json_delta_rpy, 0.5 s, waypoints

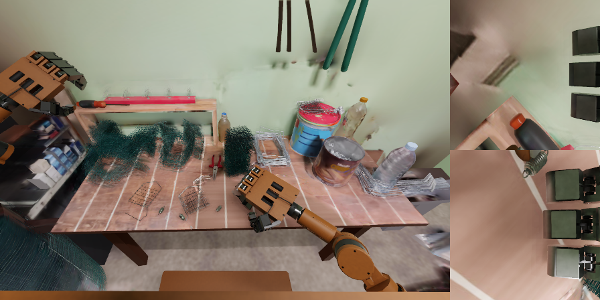R 414 -91 9, 3 -5 -100, -100 1 -3, 29, tips -133 -57 128, -127 -88 122, -106 -118 124, -85 -144 112. L 744 620 291, 53 37 -76, 75 21 62, 69, tips -132 54 133, -162 132 128, -137 160 128, -110 183 116. Base. Head 0 43. Camera 84 2 627, 73 0 -68, 0 -100 0

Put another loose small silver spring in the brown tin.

{"right": {"position": {"x": -1.0, "y": 2.5, "z": -1.4}, "rotation": {"roll": 1.4, "pitch": 0.6, "yaw": 0.1}, "grip": 0.10, "thumb": {"thumb_x": 1.0, "thumb_y": -2.8, "thumb_z": -2.5}, "index": {"index_x": 4.6, "index_y": 4.6, "index_z": -4.4}, "middle": {"middle_x": 18.7, "middle_y": 18.0, "middle_z": -10.4}, "ring": {"ring_x": 17.9, "ring_y": 18.4, "ring_z": -10.0}}, "left": {"position": {"x": 0.0, "y": -0.1, "z": 0.0}, "rotation": {"roll": 0.1, "pitch": 0.0, "yaw": 0.1}, "grip": 0.56, "index": {"index_x": 0.3, "index_y": -0.3, "index_z": 0.1}, "middle": {"middle_x": 0.3, "middle_y": -0.2, "middle_z": 0.1}, "ring": {"ring_x": 0.3, "ring_y": -0.3, "ring_z": 0.1}}, "base": {"forward": 0.0, "left": 0.0, "turn_left": -0.2}}
